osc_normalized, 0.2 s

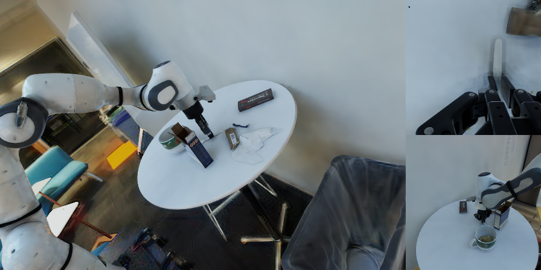R 644 -33 17, 1 -2 -100, -54 -84 1, 9. Camera 243 -757 516, 39 77 -50, 60 -63 -49

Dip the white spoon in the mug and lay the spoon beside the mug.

[-0.004, -0.006, -0.015, 0.000, 0.000, 0.000, 1.00]
